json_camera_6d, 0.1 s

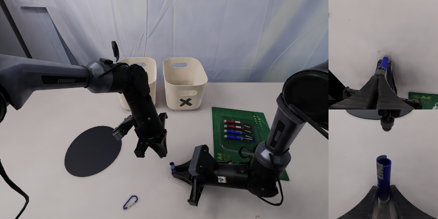R 41 191 487, -81 16 56, 35 -63 69, 12. L -8 119 452, 32 85 41, 35 -51 78, 2. Camera 493, 0 -74 -68
{"right": {"position": [0.041, 0.191, 0.487], "rotation": [-0.462, -0.760, -0.457, 0.351, -0.630, 0.693], "gripper": 0.012}, "left": {"position": [-0.008, 0.119, 0.452], "rotation": [-0.880, 0.112, 0.461, 0.346, -0.514, 0.785], "gripper": 0.002}}

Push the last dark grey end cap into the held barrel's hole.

{"right": {"position": [0.042, 0.195, 0.488], "rotation": [-0.482, -0.761, -0.435, 0.351, -0.622, 0.700], "gripper": 0.000}, "left": {"position": [0.007, 0.118, 0.446], "rotation": [-0.876, 0.135, 0.463, 0.337, -0.516, 0.788], "gripper": 0.000}}
